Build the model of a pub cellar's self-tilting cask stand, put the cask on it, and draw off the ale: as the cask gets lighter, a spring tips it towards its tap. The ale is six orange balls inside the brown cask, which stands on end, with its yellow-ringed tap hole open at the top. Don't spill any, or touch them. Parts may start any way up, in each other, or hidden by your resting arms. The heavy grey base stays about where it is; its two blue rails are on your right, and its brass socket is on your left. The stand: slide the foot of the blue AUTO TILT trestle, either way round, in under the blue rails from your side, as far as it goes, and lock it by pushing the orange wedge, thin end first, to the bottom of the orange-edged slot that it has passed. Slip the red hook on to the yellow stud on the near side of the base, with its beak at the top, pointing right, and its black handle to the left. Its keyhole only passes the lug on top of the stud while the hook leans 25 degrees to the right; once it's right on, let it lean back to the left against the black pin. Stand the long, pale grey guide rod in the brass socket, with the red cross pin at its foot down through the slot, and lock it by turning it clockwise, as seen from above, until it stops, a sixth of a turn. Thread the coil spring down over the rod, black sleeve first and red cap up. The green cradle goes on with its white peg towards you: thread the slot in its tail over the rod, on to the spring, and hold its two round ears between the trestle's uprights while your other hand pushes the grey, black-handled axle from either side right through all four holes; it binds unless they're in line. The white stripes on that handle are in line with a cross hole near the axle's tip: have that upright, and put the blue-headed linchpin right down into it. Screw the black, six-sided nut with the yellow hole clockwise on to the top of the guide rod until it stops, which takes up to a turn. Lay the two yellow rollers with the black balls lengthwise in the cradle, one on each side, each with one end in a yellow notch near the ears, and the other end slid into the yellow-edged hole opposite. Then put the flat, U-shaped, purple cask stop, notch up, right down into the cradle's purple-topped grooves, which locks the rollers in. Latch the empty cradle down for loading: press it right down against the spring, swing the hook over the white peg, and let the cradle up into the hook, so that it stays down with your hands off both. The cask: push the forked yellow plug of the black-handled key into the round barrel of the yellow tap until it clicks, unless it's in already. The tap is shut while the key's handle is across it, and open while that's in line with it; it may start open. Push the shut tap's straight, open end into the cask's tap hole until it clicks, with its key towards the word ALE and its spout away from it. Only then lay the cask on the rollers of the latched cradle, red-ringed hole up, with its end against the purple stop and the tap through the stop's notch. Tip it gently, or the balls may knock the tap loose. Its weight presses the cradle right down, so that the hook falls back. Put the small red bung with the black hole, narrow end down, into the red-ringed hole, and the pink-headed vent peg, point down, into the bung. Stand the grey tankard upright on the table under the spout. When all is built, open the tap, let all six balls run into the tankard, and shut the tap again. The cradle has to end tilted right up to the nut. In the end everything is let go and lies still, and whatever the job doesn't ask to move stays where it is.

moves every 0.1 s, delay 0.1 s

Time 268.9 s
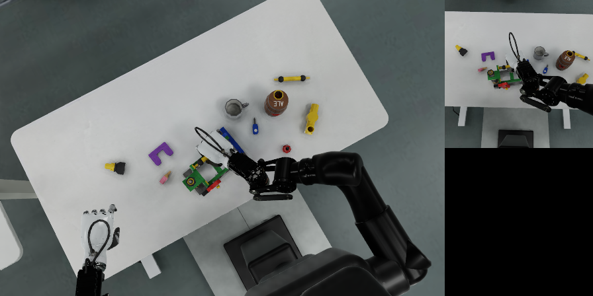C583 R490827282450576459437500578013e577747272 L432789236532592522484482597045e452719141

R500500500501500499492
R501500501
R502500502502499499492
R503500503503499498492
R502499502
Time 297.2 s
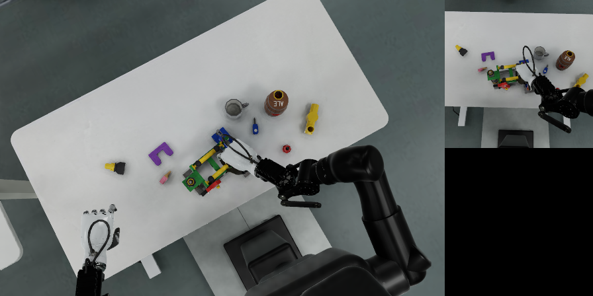C583 R507828276446570454435500576013e583736274 L432789236532592522484482597046e452719141

R500500499499500500517
R500500500499500500517
R499500500500500500510
R501502501
hold
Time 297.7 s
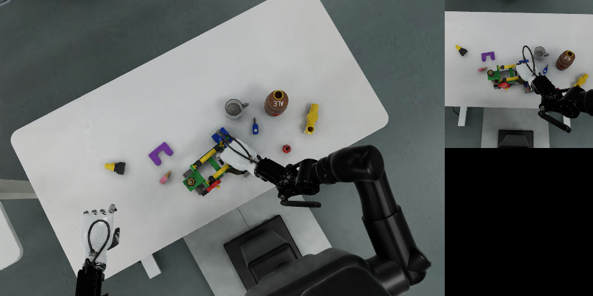C583 R507827276445570453435500576018e584735274 L432789236532592522484482597047e452719141

hold
R500488500
R500477500
R499470502
R500471503
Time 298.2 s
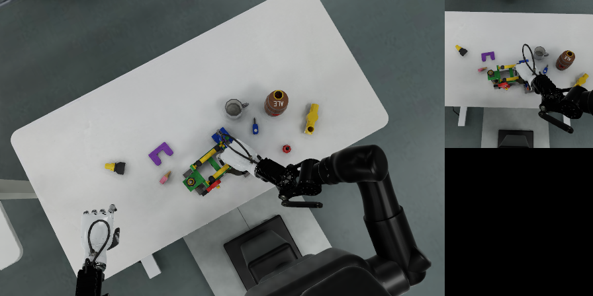C583 R507822275446570453435501576019e585732274 L432789236532592522484482597047e452719141

R500481503
R499492503
hold
hold
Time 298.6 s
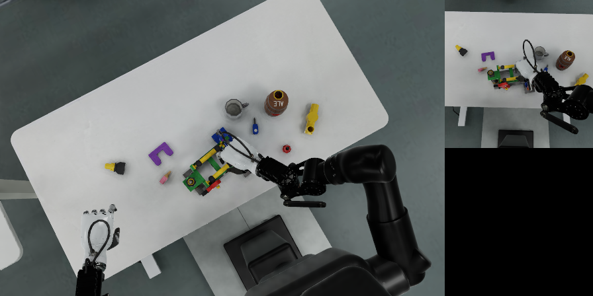C583 R507817276446570453435500576019e587727274 L432789236532592522484482597047e452719142

hold
L501511509498497501520
L503521519497493501520
L510539532494490502511
L512550542492487502505
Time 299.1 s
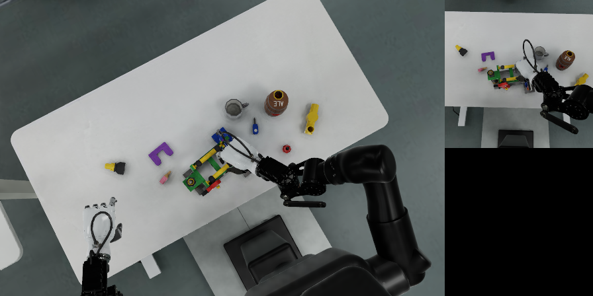C583 R507816276446570453435500576019e587727274 L431794242529593523476483596061e452717152

L516558545490486502500
L514558547491485503500
L516558548492486503500
L516558549492486502500
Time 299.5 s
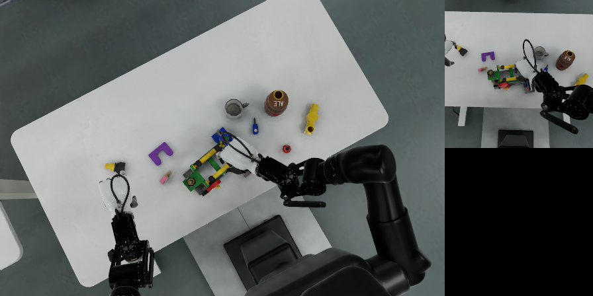C583 R507816276446570454435500576019e587727274 L434815262520596519454492588063e455722184

L515554546492487502500
L514549543494488502500
L511536532496491501500
L510525521497494501500
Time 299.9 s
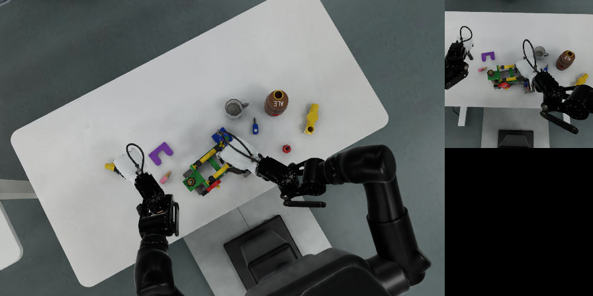C583 R507816276446570454435500576019e587727274 L438835280514598513438499578063e466742207

L504512510499497501500
L504505503
hold
hold
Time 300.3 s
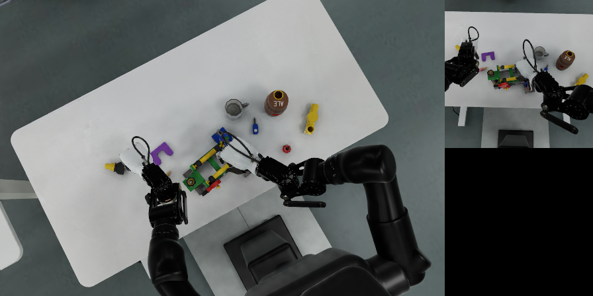C583 R507816276446570454435500576019e587727274 L440840283513598511435500576063e472750211

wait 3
L510505501500500500496
L519510501
L519517500
L512521500
L505519500
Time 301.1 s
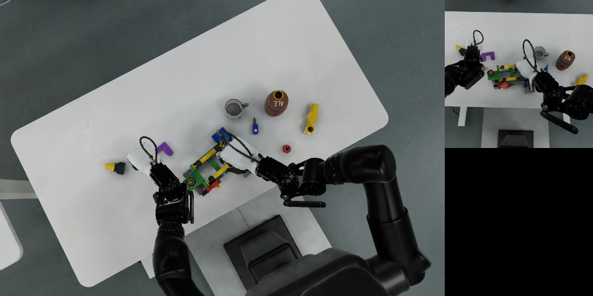C583 R507816276446570454435500576019e587727274 L445844284513598512434500575063e474753213

L504516501
L502509500
L502503500
hold
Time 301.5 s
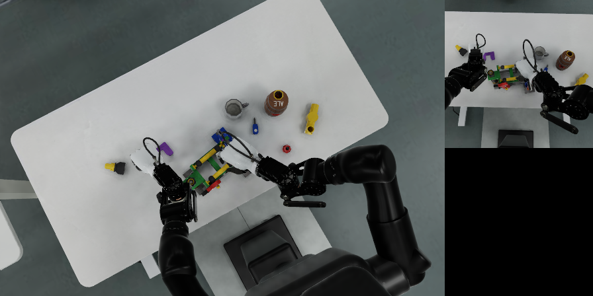C583 R507816276446570454435500576019e587727274 L446850284513598512434500575063e476758213

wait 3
L500501500
L500502500
L500503499
L500503499
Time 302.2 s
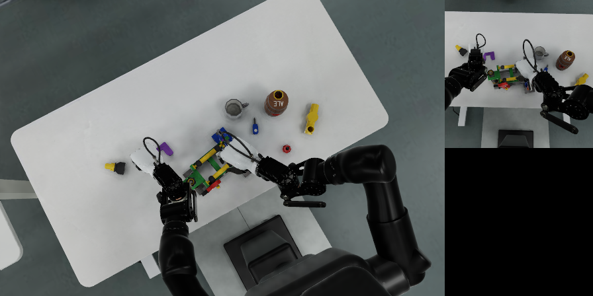C583 R507816276446570454435500576019e587727274 L446850284513598512434500575063e476759213

L500503500
L500503500
L500504499
L500500500
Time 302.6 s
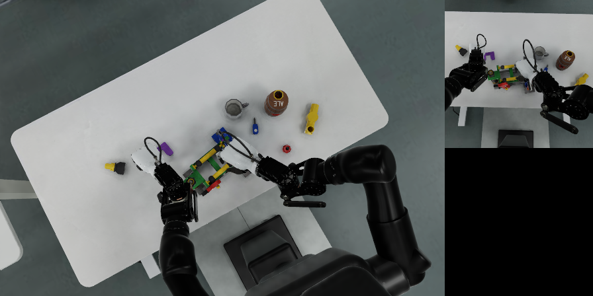C583 R507816276446570454435500576019e587727274 L447850284513598512435500576063e476759213

L500500500
L497501500
hold
hold
